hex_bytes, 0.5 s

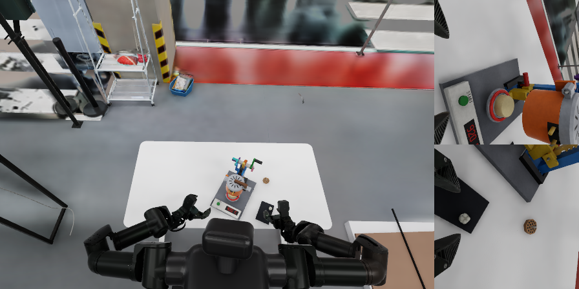R 337 1336 460, -10 75 66, 99 0 15, 62. L -37 1316 504, 56 57 60, 73 0 -68, 96. Camera 1399, 2 83 56, 100 -2 0

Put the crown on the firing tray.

7B887A7C17C77BC82C5A2800800800800800800001
